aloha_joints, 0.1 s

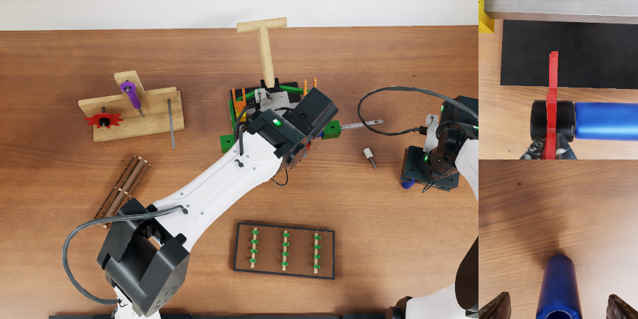R joints -15 98 62 -47 0 0, 314 -328 58, 14 -3 -99, -26 -97 -1, 51. L joints -44 110 94 -55 -22 -49, 360 -10 147, 47 6 -88, 14 -99 1, 4. Camera 25 41 881, 37 2 -93, 0 -100 -2
[-0.761, 1.926, 1.643, -0.965, -0.382, -0.856, 0.04, -0.262, 1.715, 1.090, -0.814, -0.008, 0.008, 0.55]

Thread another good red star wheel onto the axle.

[-0.771, 1.943, 1.667, -0.972, -0.382, -0.866, 0.00, -0.262, 1.715, 1.090, -0.814, -0.008, 0.008, 0.54]
